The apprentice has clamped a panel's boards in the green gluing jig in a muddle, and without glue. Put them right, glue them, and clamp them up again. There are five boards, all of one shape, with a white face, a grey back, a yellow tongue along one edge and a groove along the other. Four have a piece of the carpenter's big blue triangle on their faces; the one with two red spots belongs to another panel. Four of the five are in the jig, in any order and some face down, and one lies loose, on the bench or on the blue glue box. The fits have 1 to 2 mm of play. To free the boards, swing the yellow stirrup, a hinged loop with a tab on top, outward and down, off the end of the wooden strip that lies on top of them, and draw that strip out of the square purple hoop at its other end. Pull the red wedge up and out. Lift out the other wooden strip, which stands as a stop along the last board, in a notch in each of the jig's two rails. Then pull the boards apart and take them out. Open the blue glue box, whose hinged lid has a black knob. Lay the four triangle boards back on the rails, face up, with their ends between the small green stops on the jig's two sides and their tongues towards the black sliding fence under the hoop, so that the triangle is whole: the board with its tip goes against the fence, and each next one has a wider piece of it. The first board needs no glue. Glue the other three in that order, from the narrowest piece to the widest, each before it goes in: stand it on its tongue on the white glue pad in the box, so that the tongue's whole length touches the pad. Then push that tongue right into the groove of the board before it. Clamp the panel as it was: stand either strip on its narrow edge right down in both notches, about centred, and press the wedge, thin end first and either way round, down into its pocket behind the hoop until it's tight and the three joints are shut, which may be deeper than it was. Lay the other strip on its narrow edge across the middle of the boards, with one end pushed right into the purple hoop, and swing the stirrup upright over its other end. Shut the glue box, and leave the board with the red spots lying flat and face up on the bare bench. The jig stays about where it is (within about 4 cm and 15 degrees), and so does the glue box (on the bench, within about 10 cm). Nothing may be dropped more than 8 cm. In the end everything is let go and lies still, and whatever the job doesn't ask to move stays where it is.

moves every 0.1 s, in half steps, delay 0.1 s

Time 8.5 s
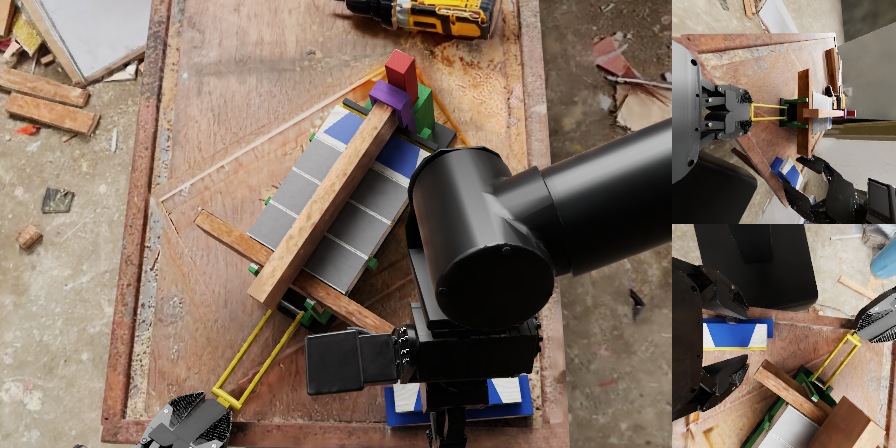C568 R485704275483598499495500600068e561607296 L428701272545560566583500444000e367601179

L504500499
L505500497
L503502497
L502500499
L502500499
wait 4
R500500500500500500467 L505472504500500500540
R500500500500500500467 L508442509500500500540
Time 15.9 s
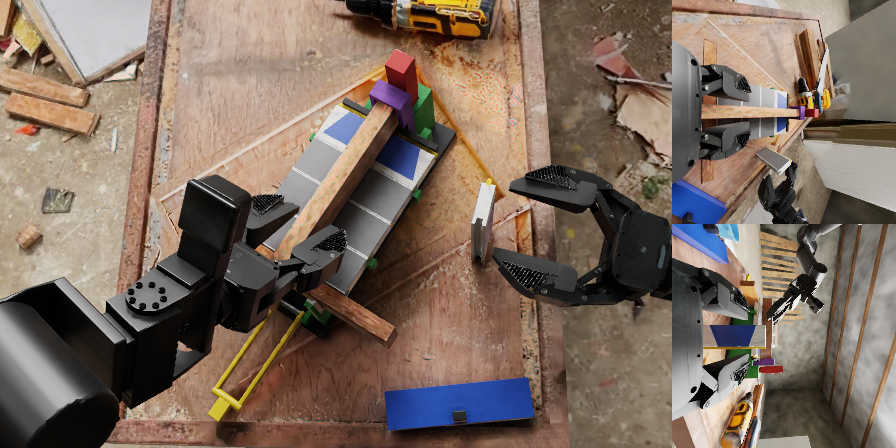C568 R508686315407482531531500595066e583637255 L459681318542566562583500444040e385630213

R535498458498494487500
R502504436496486476500e578442495
R494502448497488482500e558454494
R494498457497492482500
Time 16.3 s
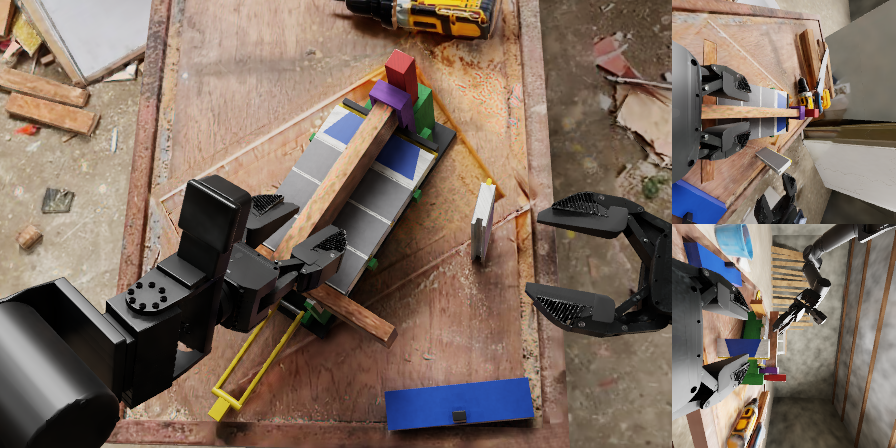C568 R511686305403494525525498597066e594629254 L459681318542566562583500444040e385630213

R488502438496486476500
R493498452497488482500
R487498451497488482500
R487504436495484476500
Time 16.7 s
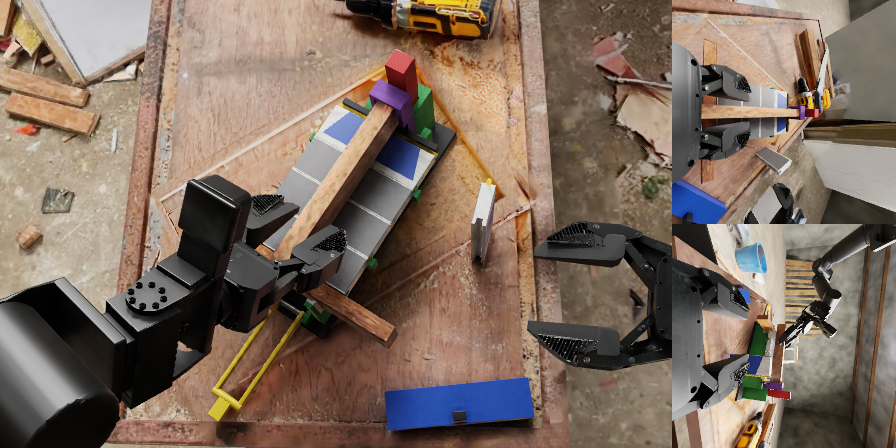C568 R509687293402509516515497599066e603618255 L459681318542566562583500444040e385630213

R493498452497488480500
R487494451497488482500
R485502437496484476500
R490498449497488480500
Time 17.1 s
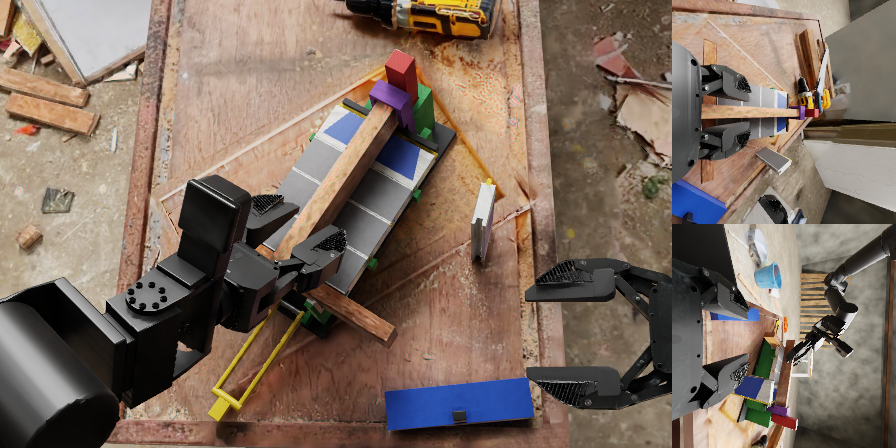C568 R508688281404526505504497600066e609608255 L459681318542566562583500444040e385630213

R483500451497490482500
R481510443496486478500
R482508447497488482500
R479514471498494491500
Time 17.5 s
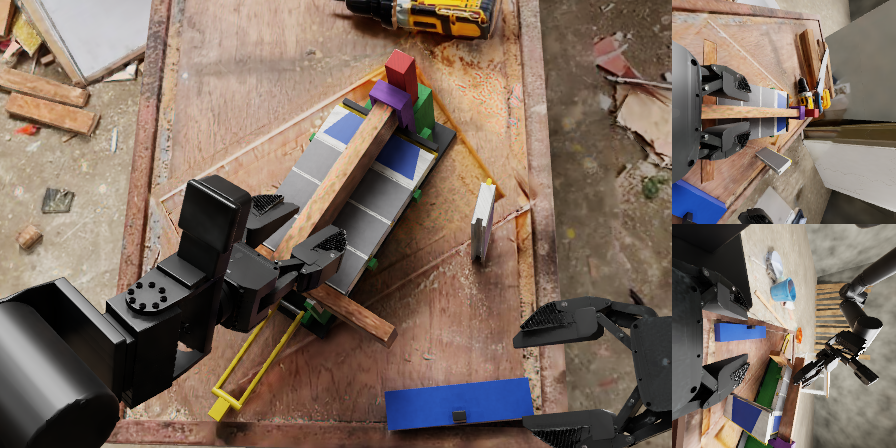C568 R504690271408539496496500600066e612602255 L459681318542566562583500444040e385630213

R479524488499498496500
R477526493
R485524496501498498500
R488520497
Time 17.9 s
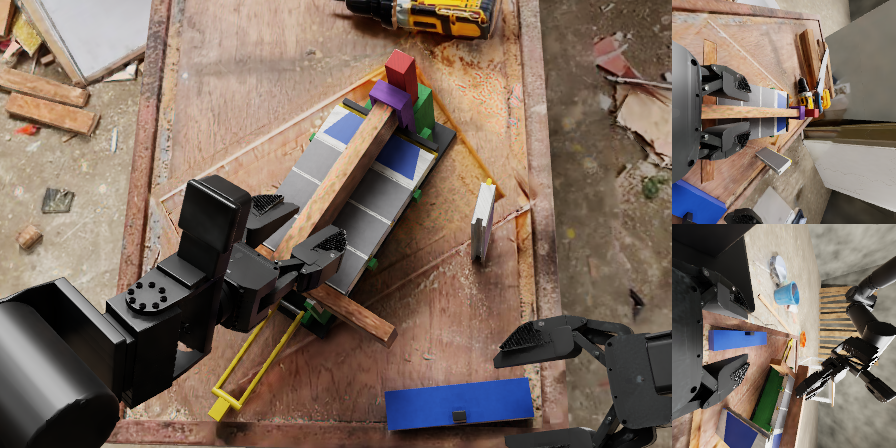C568 R500694268409540495494500600066e611604255 L459681318542566562583500444040e385630213

R492516498e496514493
R492516498499500496500e498514491
R492516498
R488510497
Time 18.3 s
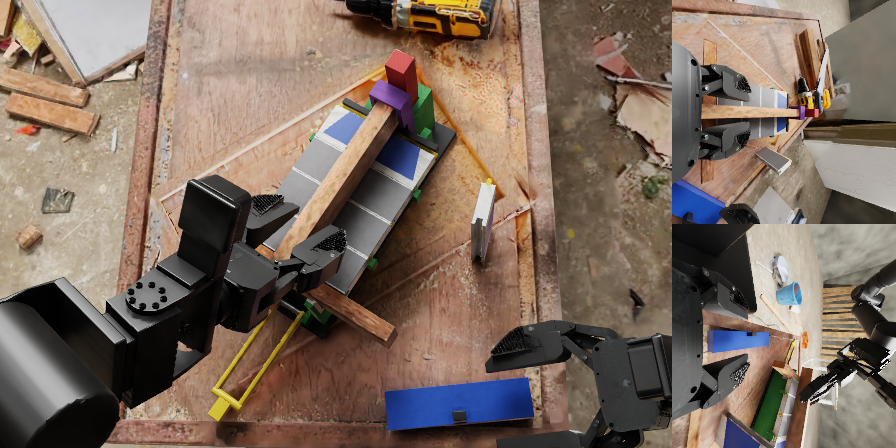C568 R498697268409542494494500600066e610607255 L459681318542566562583500444040e385630213

R491512495
R498510499
R502506501
R502504501
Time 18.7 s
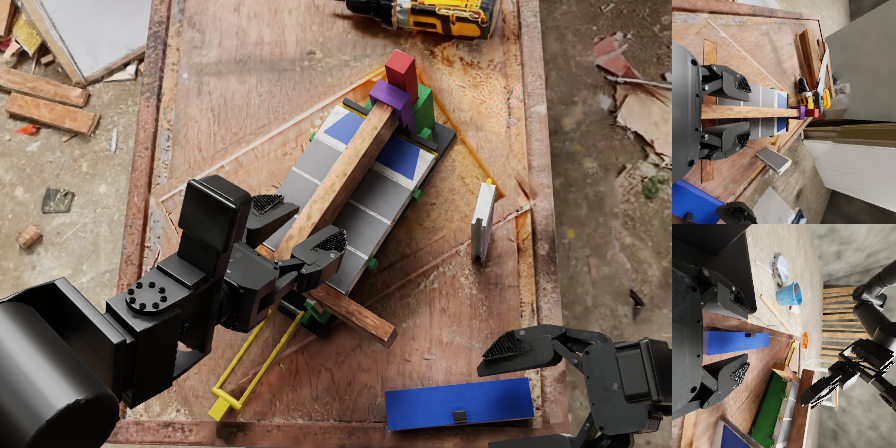C568 R497698268409542494493500600066e609609255 L459681318542566562583500444040e385630213

R502504501
hold
hold
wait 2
R481512493500500500460
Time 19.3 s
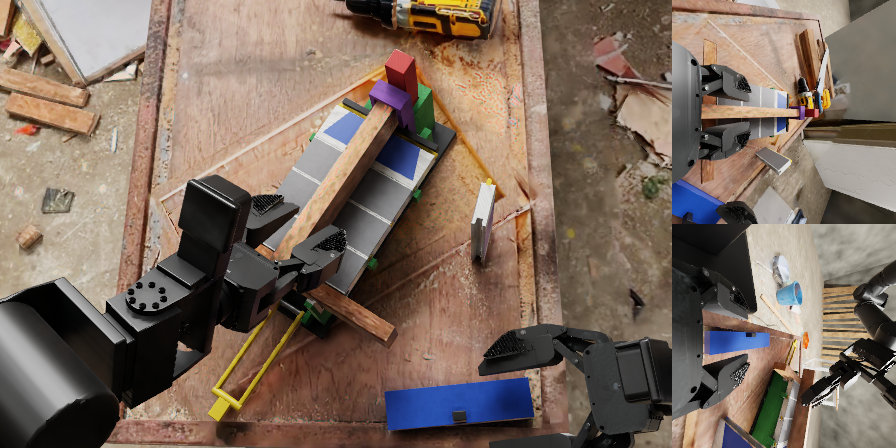C568 R497698268410542494494500600066e608610255 L459681318542566562583500444040e385630213

R464524488500500500460
R466518488500500500460
R478512496500500500460
R490504499500500500471
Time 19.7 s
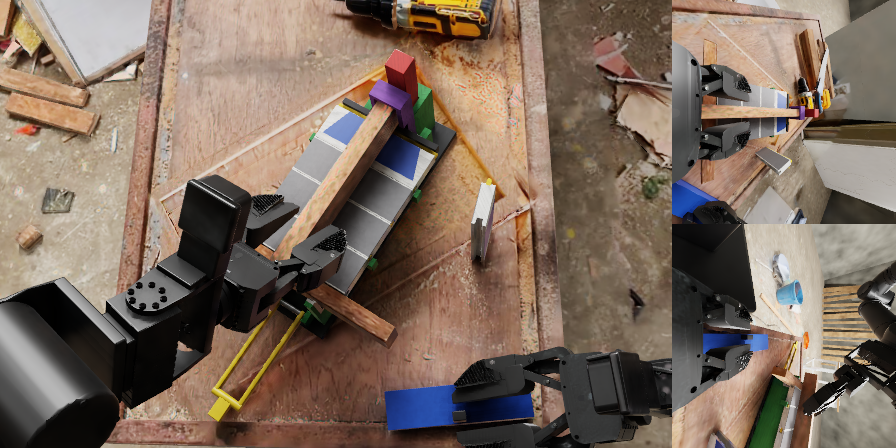C568 R491702266410542495494500600017e606613255 L459681318542566562583500444040e385630213

R496500501500500500483
R502502501500500500491
R501502502500500500491
R501502502500500500491
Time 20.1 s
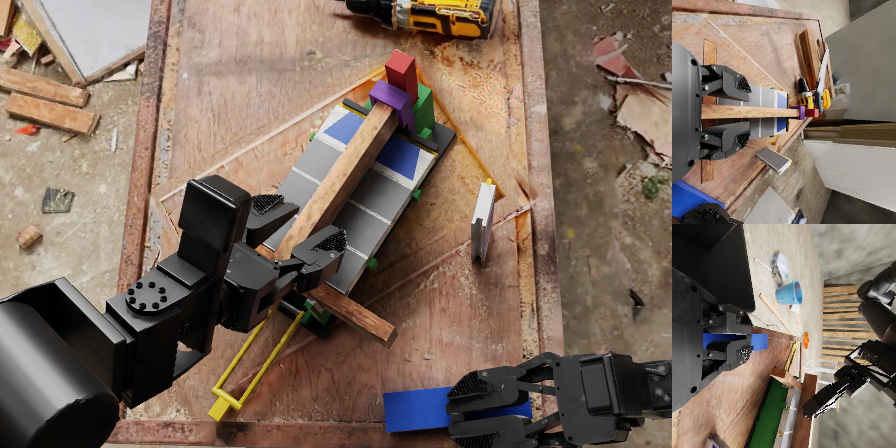C568 R490702266409542495494500600010e606614255 L459681318542566562583500444040e385630213

hold
R501496502488500499491
R501490502476498497491
R502488507470498496491
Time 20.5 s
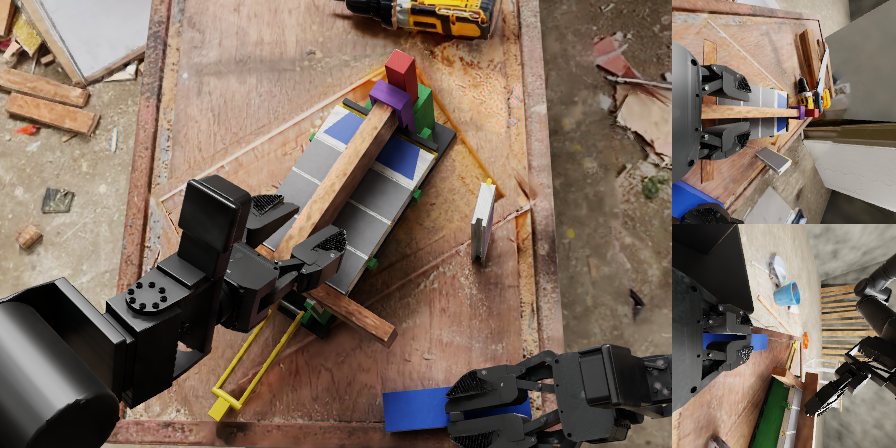C568 R490701266410541491494510599010e606614256 L459681318542566562583500444040e385630213

R503486511468500497491
R502486513465500498491
R502486515465498498491
R499486518467498499491
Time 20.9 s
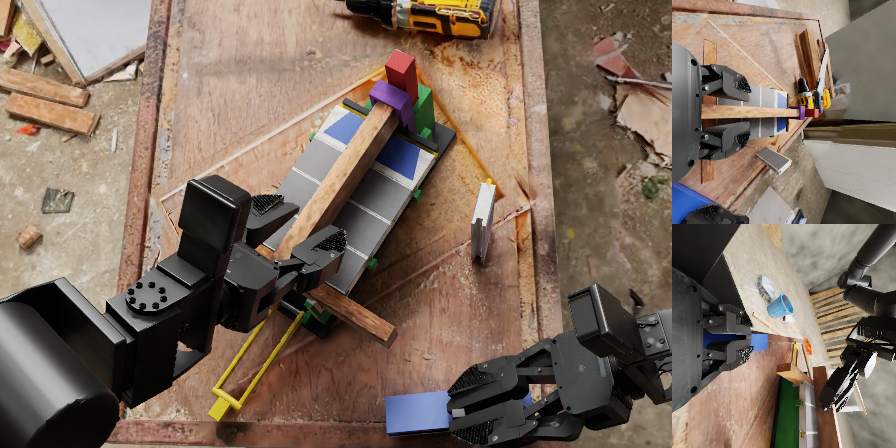C568 R491699267410539479494536593010e605613258 L459681318542566562583500444040e385630213

R497486518467500499491
R497488518467500499491
R496488520467500499491
R496488520465500498491
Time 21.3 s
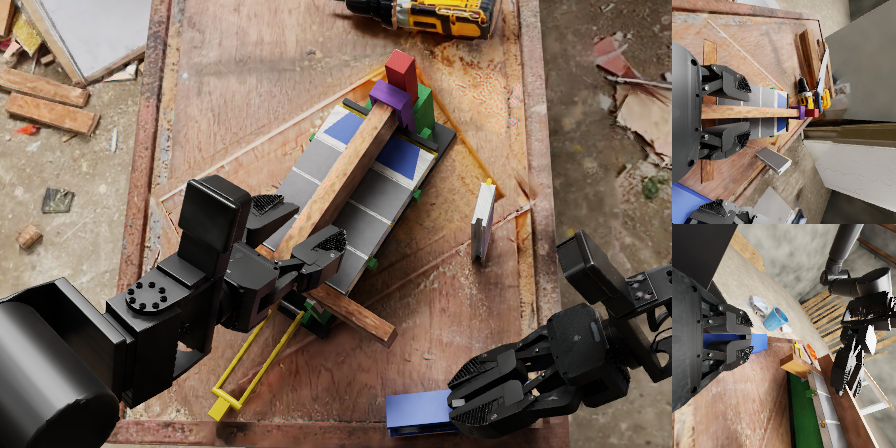C568 R491697268411534470495560580010e602614261 L459681318542566562583500444040e385630213

R496488522465500498491
R496490522467500499491e478520510
R496492522467500499491e476522510
R496492522465500500491
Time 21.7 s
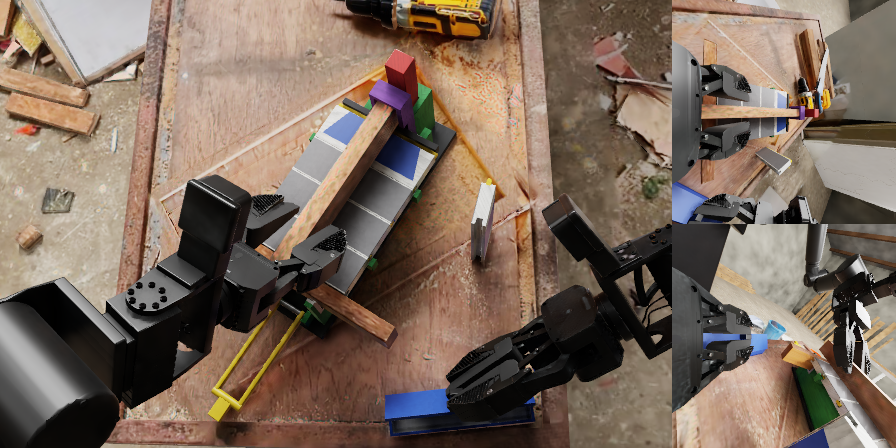C568 R490696271412526461496579562010e598618264 L459681318542566562583500444040e385630213

R498494520465500498491
R497496524465502498491
R498496522465500498491
R498500520465500498491
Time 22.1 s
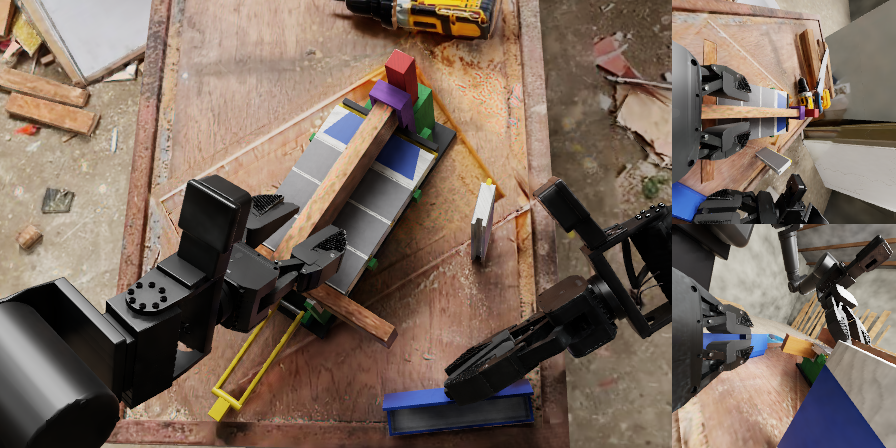C568 R490695273412516455498592538010e592622268 L459681318542566562583500444040e385630213

R498500520465500498491
R500500515480502498491
R499498510
R500498506
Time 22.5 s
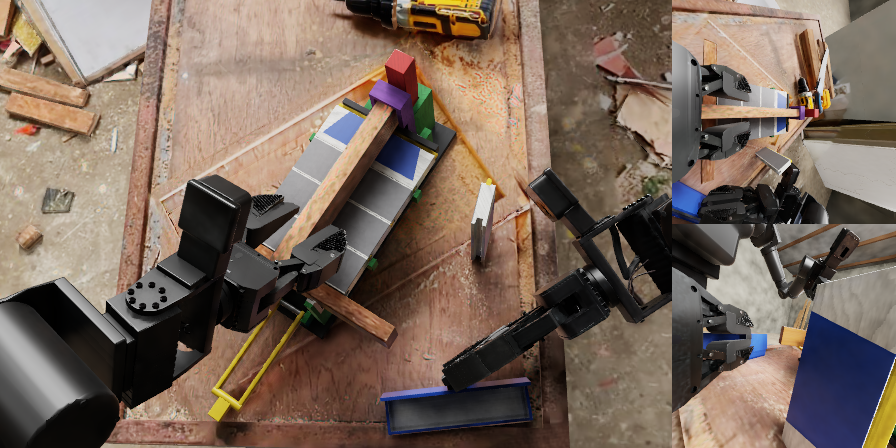C568 R490696275412510454499597523010e586625270 L459681318542566562583500444040e385630213

R501498504
R501496504
R501496504
R501496504
R501496504
R501496504
R501496504
R501496504
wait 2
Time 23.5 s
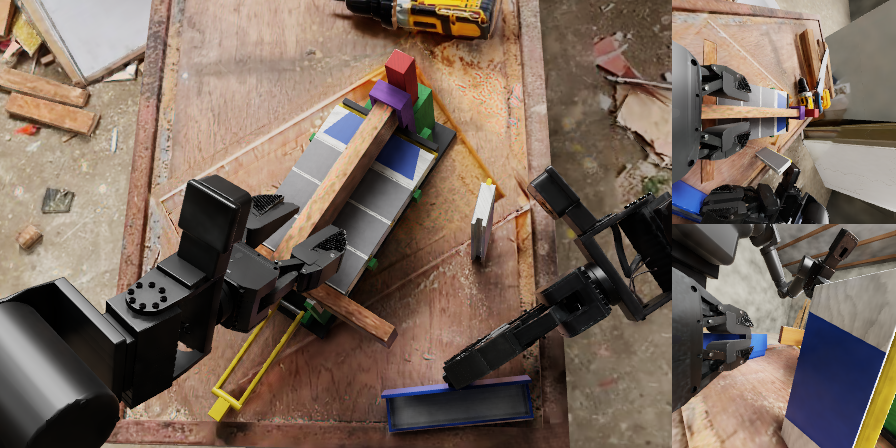C568 R490696276412510454499597524010e586625270 L459681318542566562583500444040e385630213

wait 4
R502498501500500500533
R503496503500500500533
R517496507516500501528
R528500510533500501512
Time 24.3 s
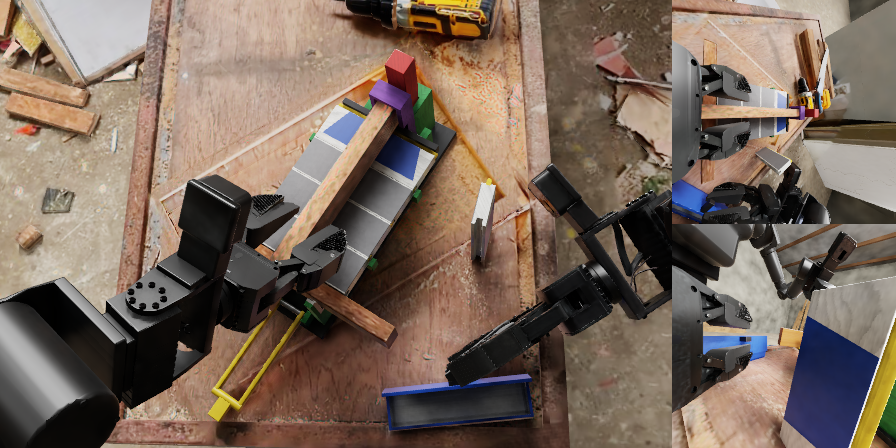C568 R491694277412511454498596528039e589623270 L459681318542566562583500444040e385630213

R528502504539500501500
R517502492537500502500
R507502490537500502500
R505504489537500502500
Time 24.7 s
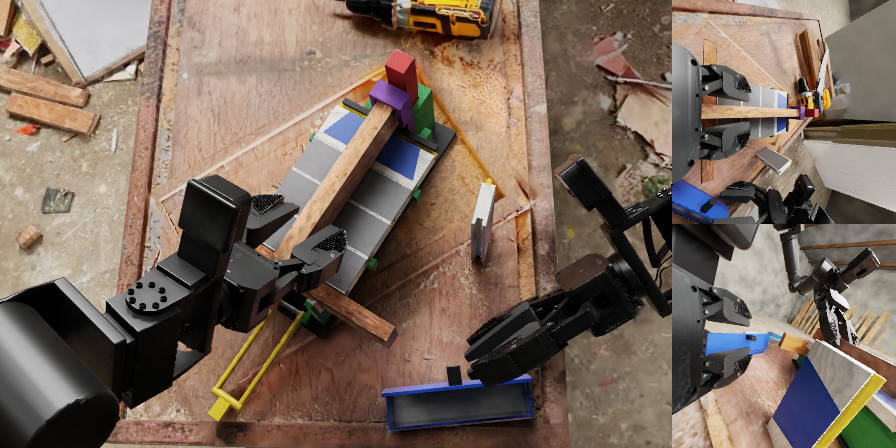C568 R496695278411523459497584553041e597618266 L459681318542566562583500444040e385630213

R501502490537500502500
R501504490537500502500
R498504491537500502500
R499506496537500502500
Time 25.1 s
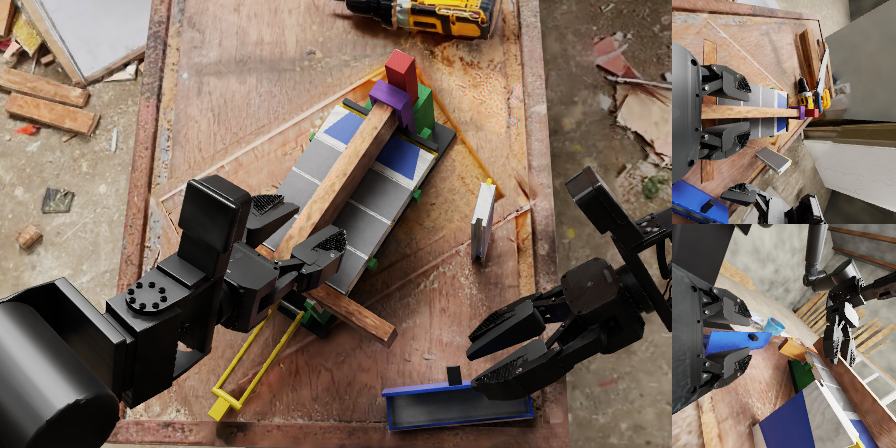C568 R496695277411532467496566575041e602614262 L459681318542566562583500444040e385630213

R501506498537500502500
R500508500537500502500
R501508502537500502500e513500477
R500506506537500502500e510500478
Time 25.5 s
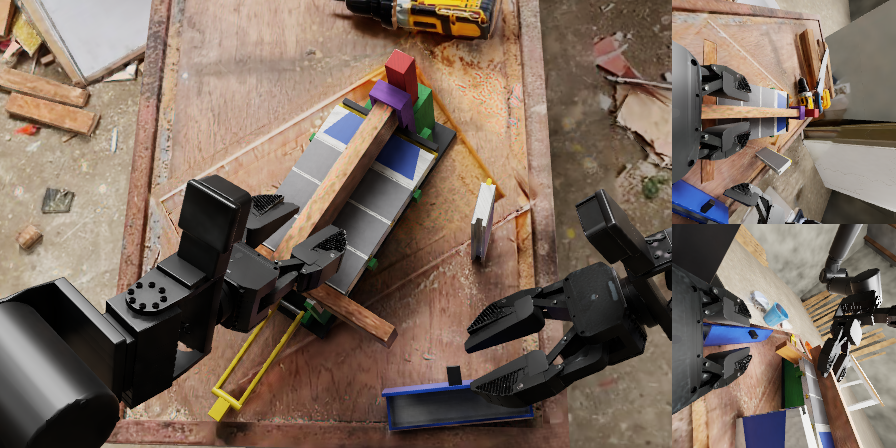C568 R496696278411538476494543590041e605612259 L459681318542566562583500444040e385630213

R499504516537502502500
R499504518537502502500
R499504516535502502500
R500502515532500503500
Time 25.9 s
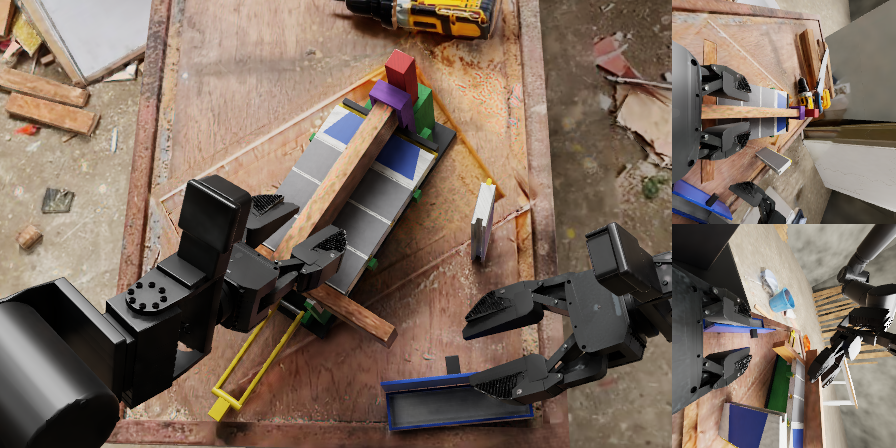C568 R495697282410542487494517598042e606612257 L459681318542566562583500444040e385630213

R501500511526500503500
R502502509520502502500
R506486500513502499500
R509472492506502500500
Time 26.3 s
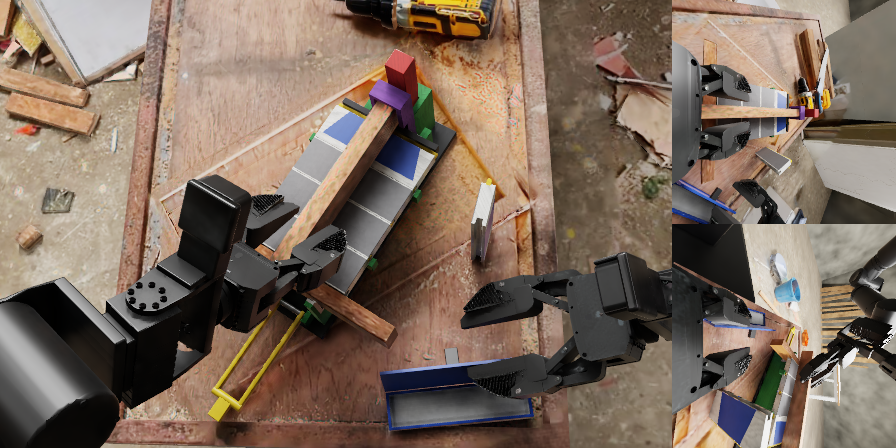C568 R495696283410542494494502600042e608609256 L459681318542566562583500444040e385630213

R532440499504510501500
R556416508502518501500
R564410531500522500500
R556412545500522500500
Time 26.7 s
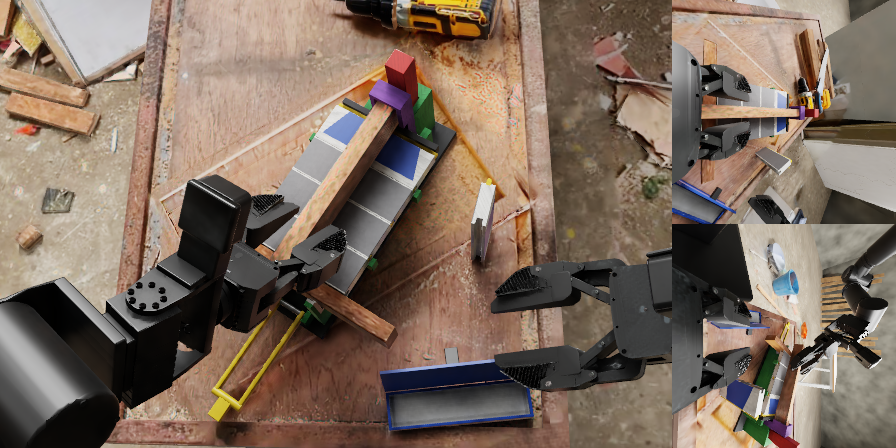C568 R505681286409542505506501600042e614595254 L459681318542566562583500444040e385630213

R552424565502522501500
R548432578502522501500
R534446578502520501500
R520458568502516499500
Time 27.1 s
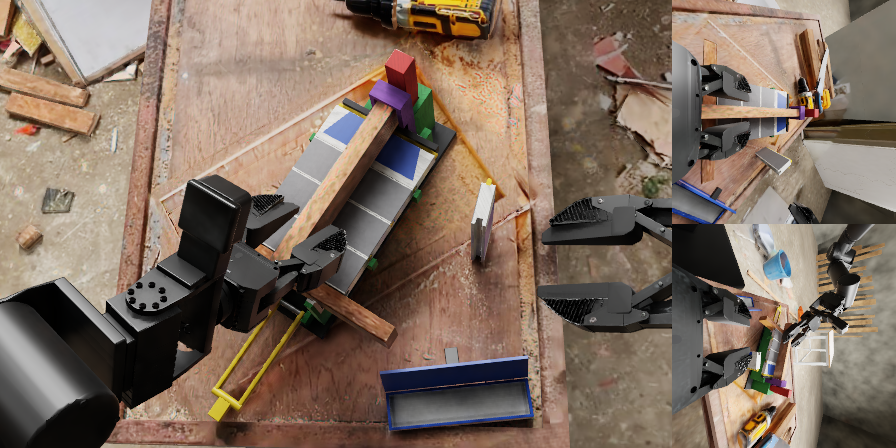C568 R515667301411542519521501598042e617580252 L459681318542566562583500444040e385630213

R515464563500514500500
R512474545502510501500
R495484546502510499500
R485490560501516498500
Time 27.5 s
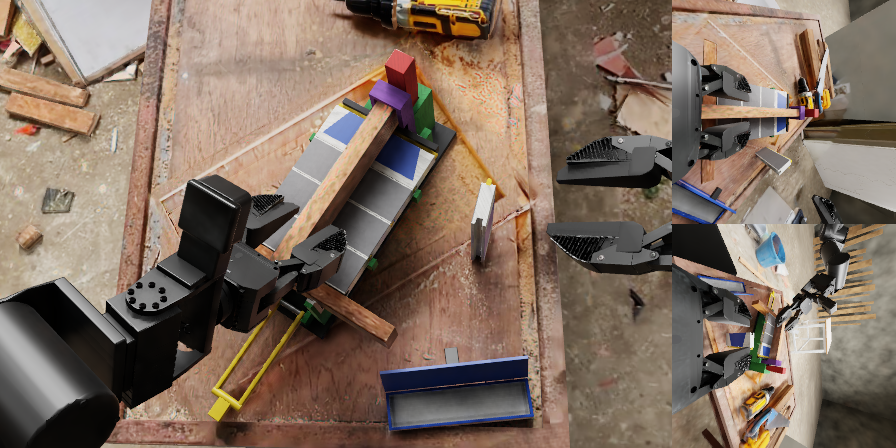C568 R517662311414543527530501595042e617577252 L459681318542566562583500444040e385630213

R473480571502516501500
R482486547502510501500
R473492544504510501500
R462502554502512501500
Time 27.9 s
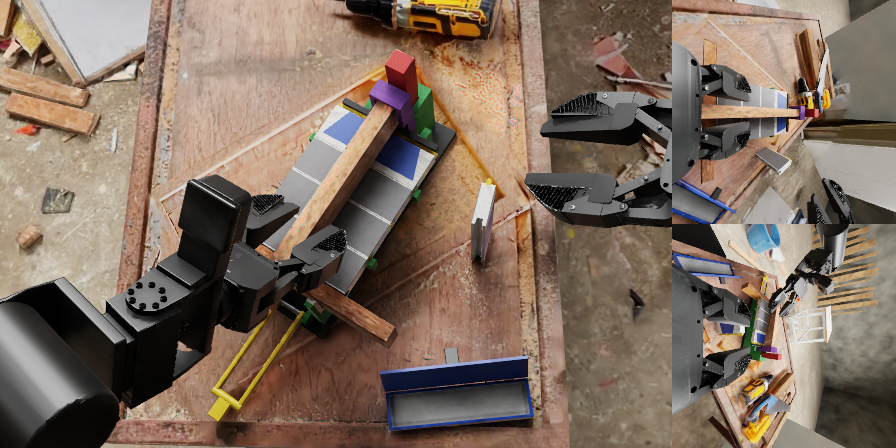C568 R513660322417543535539500592042e616581254 L459681318542566562583500444040e385630213

R452498559501514502500
R470498546502510501500
R469500543502510501500
R463502556501514498500
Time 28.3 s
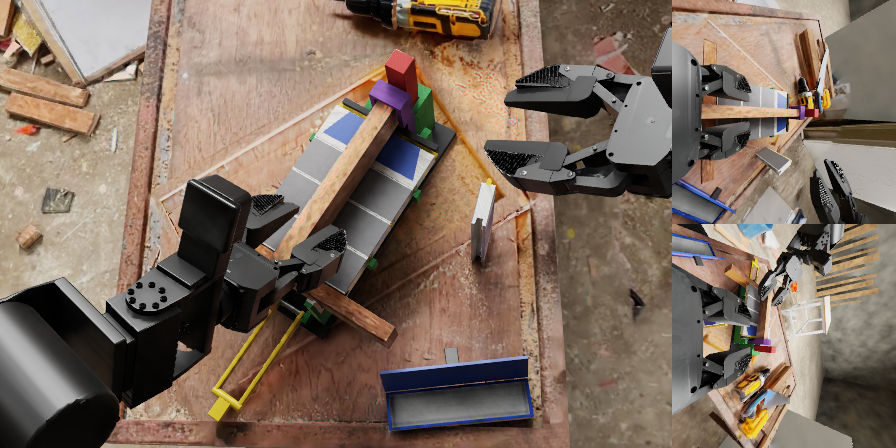C568 R505661332419543541546500589042e613590258 L459681318542566562583500444040e385630213

R453500562500514500500
R468496547502510501500e480554513
R466504544502508501500e474558511
R461516549500510500500
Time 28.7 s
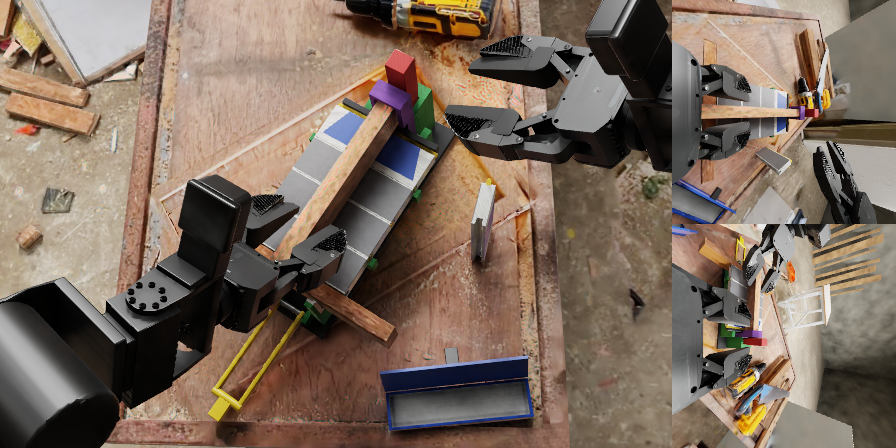C568 R497661341423543547552501585042e608601262 L459681318542566562583500444040e385630213

R455516554500510500500
R469508543502508501500
R475514530
R477524523
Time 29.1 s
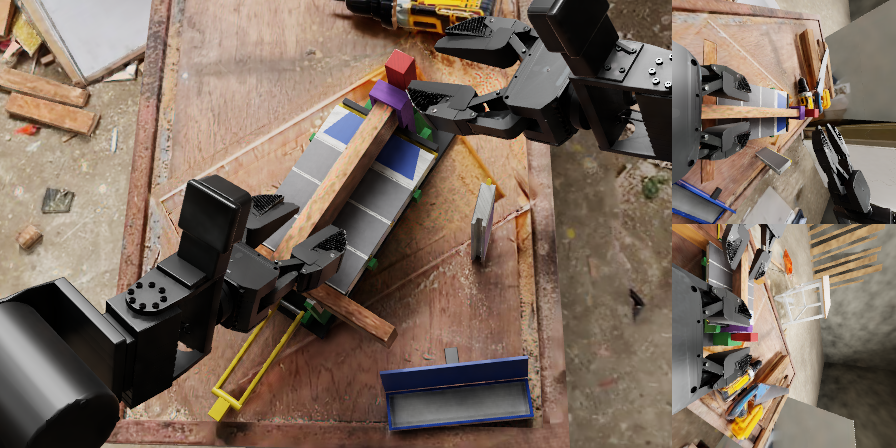C568 R489663350425542550556501583042e602610266 L459681318542566562583500444040e385630213

R476524518
R481520515
R484518512
R488516511
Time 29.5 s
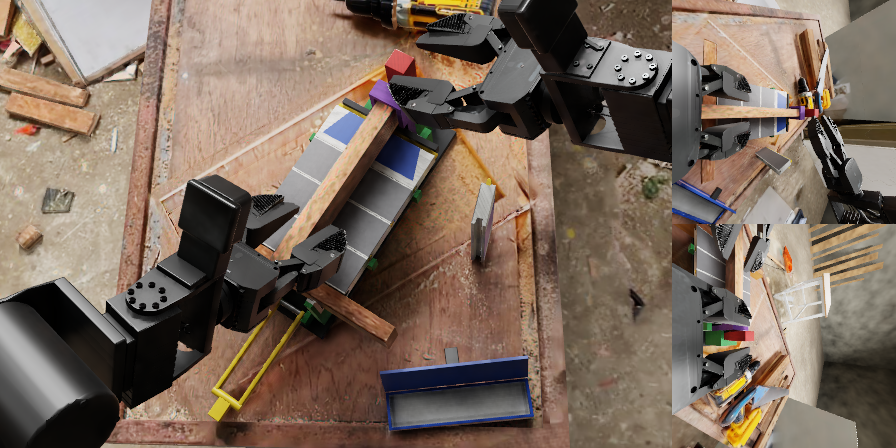C568 R485667353425542551556501583042e597614268 L459681318542566562583500444040e385630213

R489514509
R490512507
R490514505
R492514506
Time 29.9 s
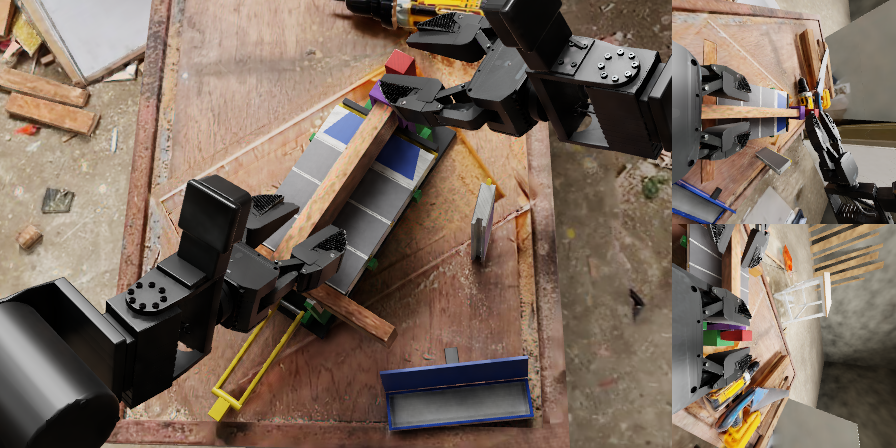C568 R483668354425542551556501583042e595617269 L459681318542566562583500444040e385630213

R493510504
R497508503
R499506502
R500504500
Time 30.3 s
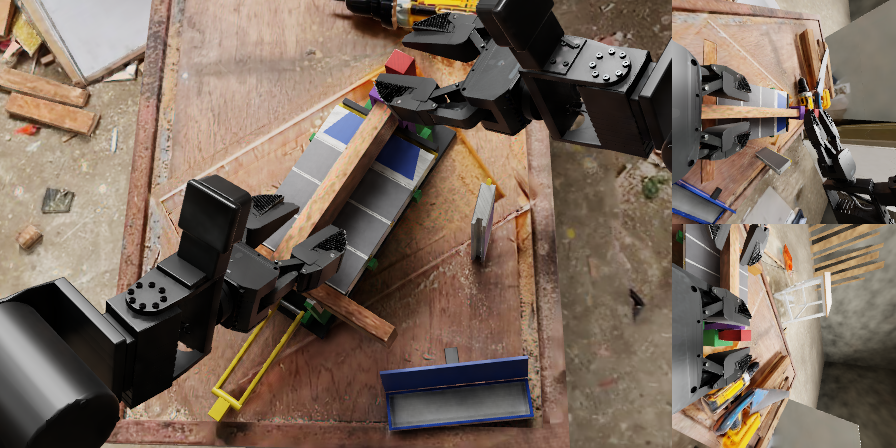C568 R482669355425542551556501583042e594617270 L459681318542566562583500444040e385630213

R499504498
R499504498
R498504499
R498504499
R498504499
R501504498
R501504498
R500504500
R500504500
R500504500
R504508495501502498500
R505512491501504498500
R503512490
R504508495
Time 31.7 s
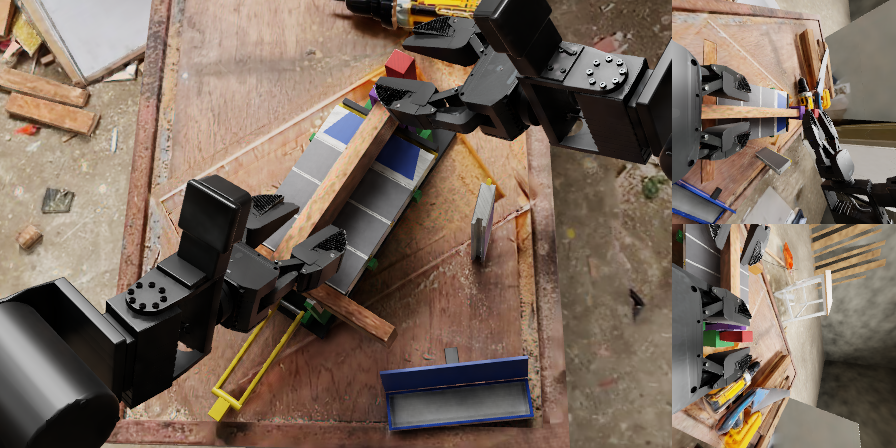C568 R482671354426543552557500582042e594618269 L459681318542566562583500444040e385630213

R502502499
R504502499
R504502499
R504504499
R502502499
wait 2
R502504501
R502504501
hold
R502502501500500500467 L500500500498500501469
R500500500500500500467 L500502500498500501469
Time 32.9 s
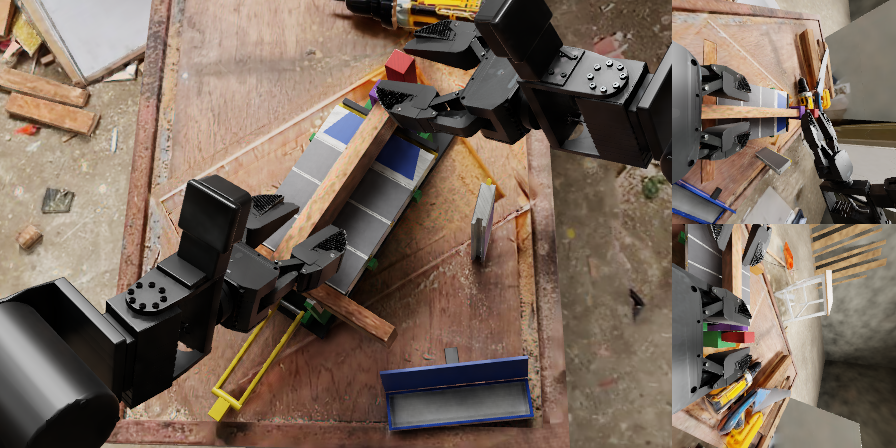C568 R482671354426543552557500582035e594618269 L459681317542567561583500444034e385630213

R500500500500500500474 L499500502500500500476
R500500500500500500487 L498500501500500500488
R500500500500500500487 L498500501500500500488
R498500499500500500487 L498500499500500500488
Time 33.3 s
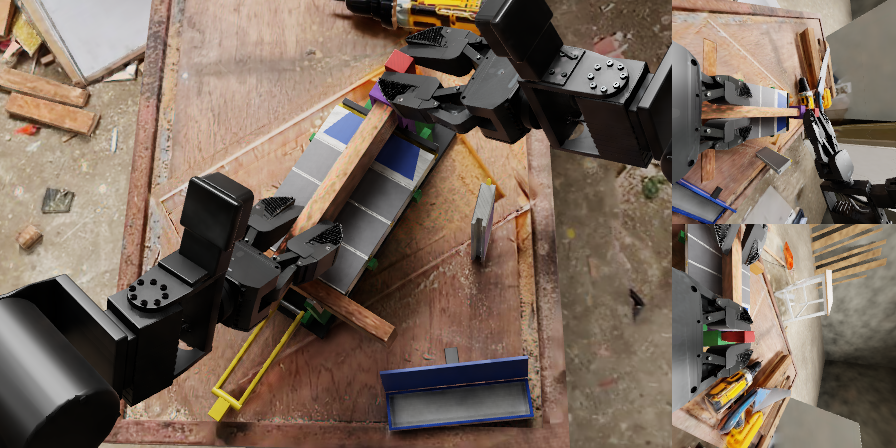C568 R482671354426543552557500582022e594618269 L460681318542567561583500444021e385630214

L489500487
L480500474
L474500461
L469498456
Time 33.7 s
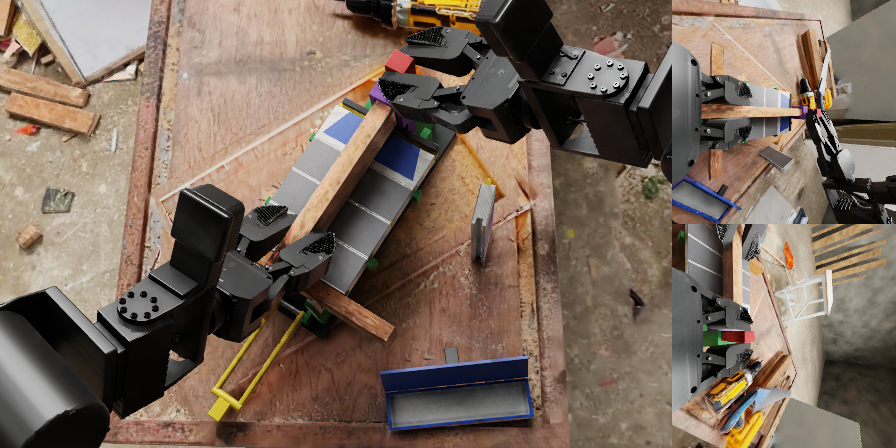C568 R482671354426543552557500582022e594617269 L456681313542567561583500444021e382628210

R500470500 L470492466
R500440500 L472486482
R499444504 L485486494
R498450506 L471484515
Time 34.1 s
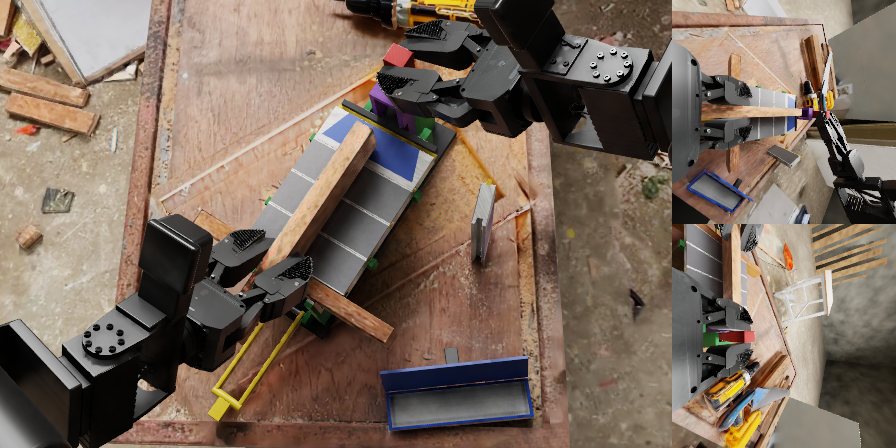C568 R482664354426543552557500582022e596615270 L451679309541567561583500444021e377624205

R499448502 L455478533
R500438506 L444472544
R526464489 L454484551502492501490
R552488471 L461498557502488501490
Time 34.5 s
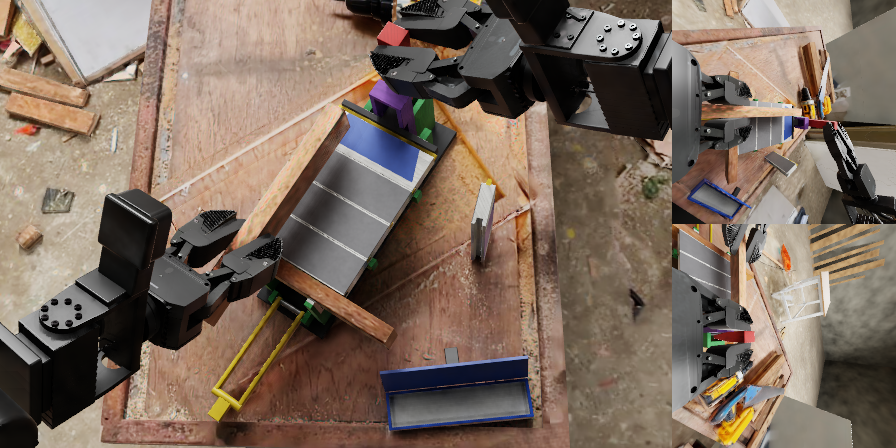C568 R483655353426542552557500582022e599610269 L443676316541567562583500445021e376622207

R563506460 L465502563502486501490
R540504468 L477498545502490501490
R541516474 L478500548500488500490
R549526474 L475504559500486500490e528522533
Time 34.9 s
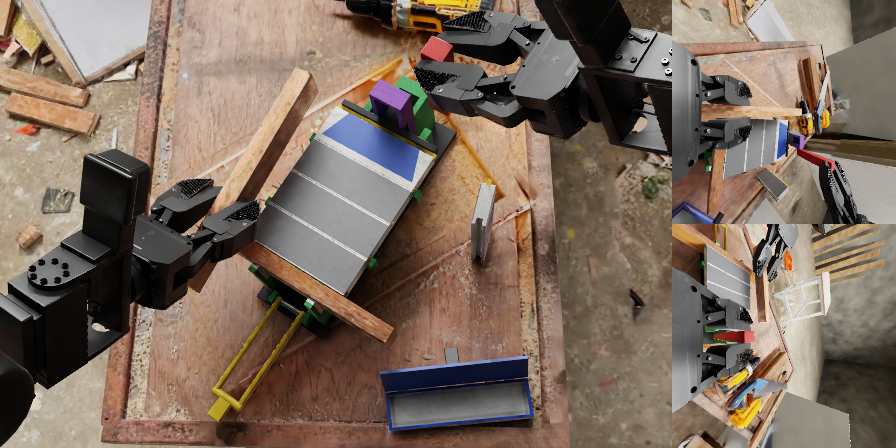C568 R493657346426542552557500582022e607604263 L438677326535567565588500452021e379625212

R562538472e529474465 L472504569502484501490e533522538
R541530479e517486476 L483500545502490499490
R539534488 L485502546500490500490
R541542493 L483506560500488500490
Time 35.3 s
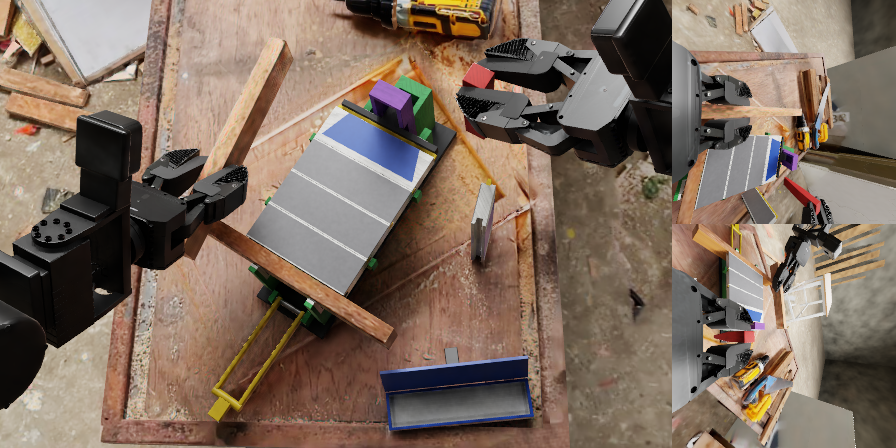C568 R502662343425542552557500582022e611600259 L434679336530567568592500460021e384628219

R555560489 L482508570502486501490
R541546489 L487506546502490501490
R520522495 L490506549501490498490
R504502499 L488510563501486498490
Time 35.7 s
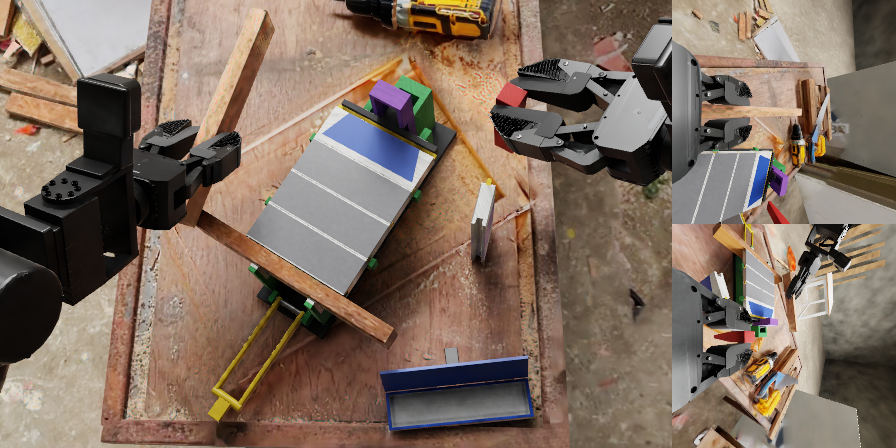C568 R510671341426543552558500582022e612600257 L431680346525567570594500467021e389629225

L487510575502484501490
L495504546502490501490
L493506546502490501490
L489514559500488500490
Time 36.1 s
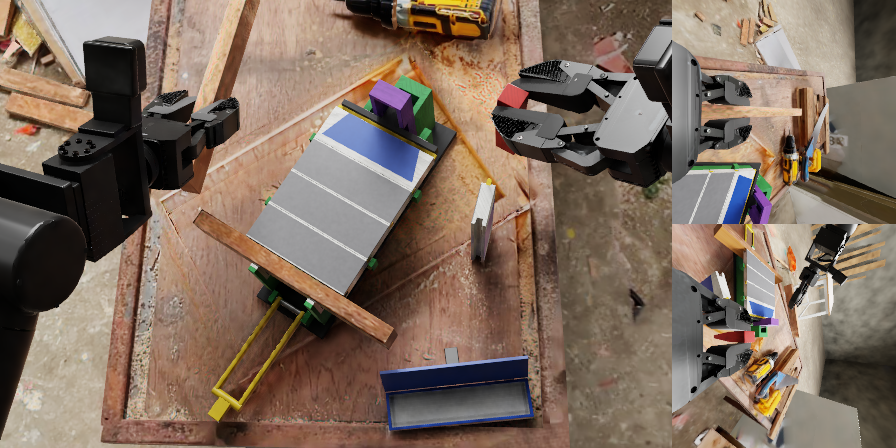C568 R510671341426543552557500582022e612600257 L428683358518567572597500476021e397629235

L488516571500486500490
L493530562502486499490e551498546
L493546552502488501490e551498540
L495554540498492499490
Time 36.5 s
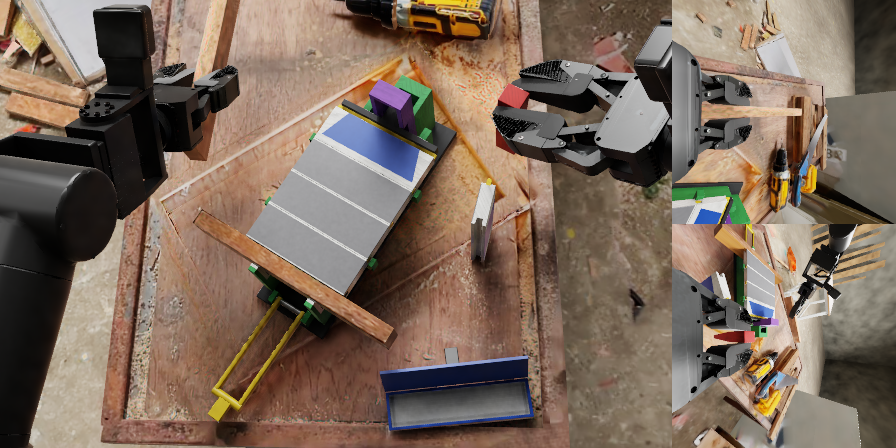C568 R510671341426543552557500582022e612600257 L426690370511566574599500486021e405628243

L495528526
L496522513
L498530506502498501490
L501536502
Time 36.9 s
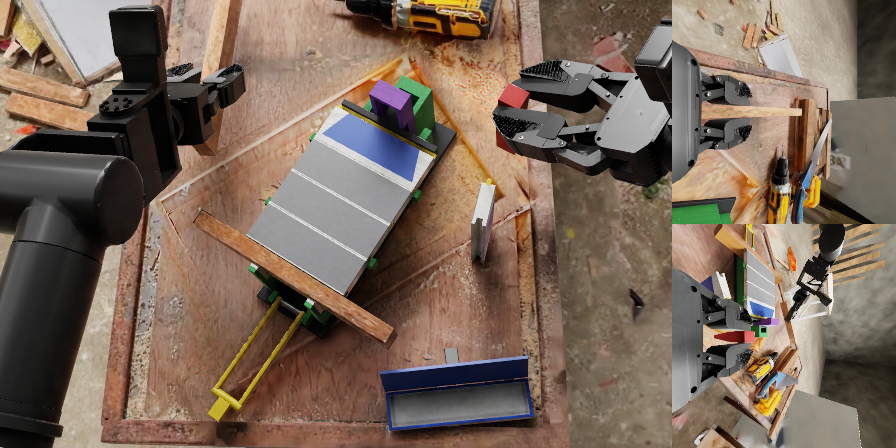C568 R510671341426543552557500582022e612600257 L425696374509566574599500488021e410628247

L502530501
L500524500
L499516502
L501512502
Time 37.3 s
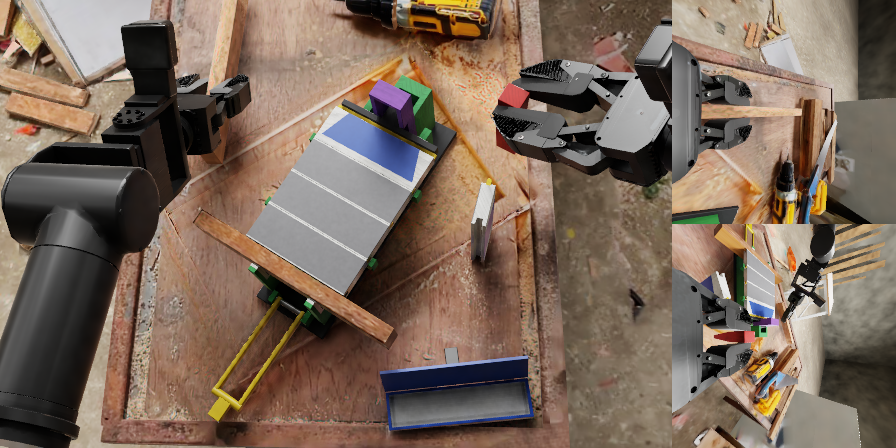C568 R510671341426543552557500582022e612600257 L425702374509567574599500488021e412628248

L501510502
L501510502e498492508
L501510502e498490508
L495506503
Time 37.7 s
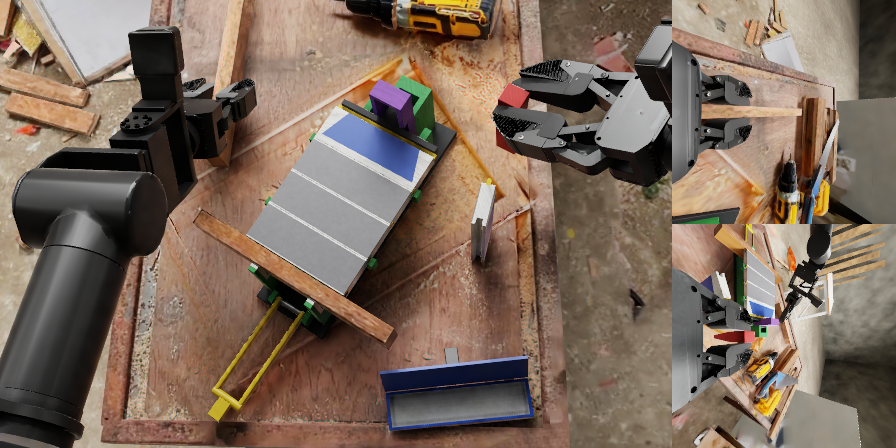C568 R510671341426543552557500582022e612600257 L426704374509567574599500488021e413627249

L493504502
L498504499
hold
hold
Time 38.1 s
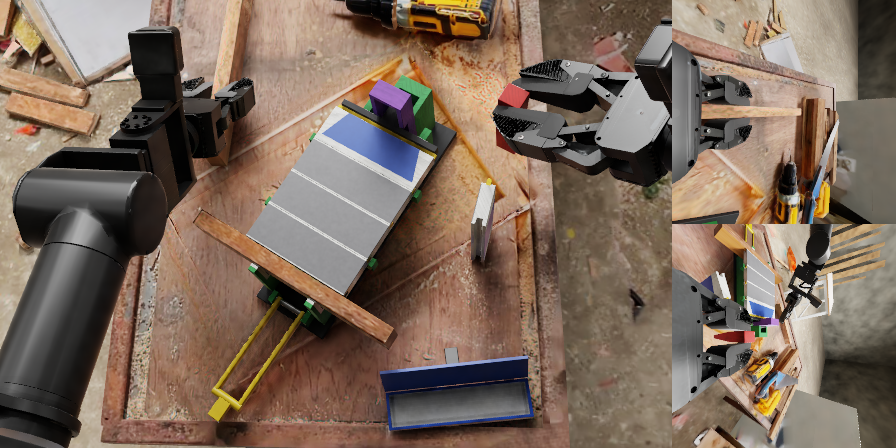C568 R510671341426543552557500582022e612600257 L426704375509566574599500488021e413627250

L498502499500500500516
L498502499500500500516
L499502498500500500514
L501500498500500500506
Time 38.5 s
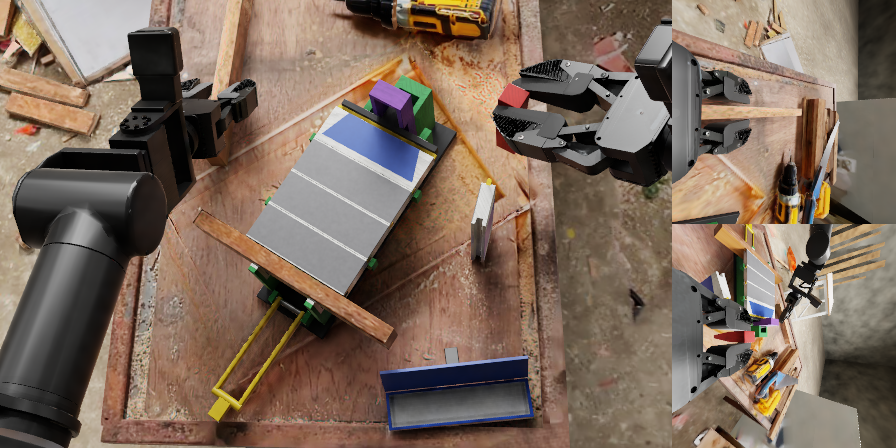C568 R510671341426543552557500582022e612600257 L426705374509566574599500488034e413627250

hold
hold
L496504499
L496504499
L496478484
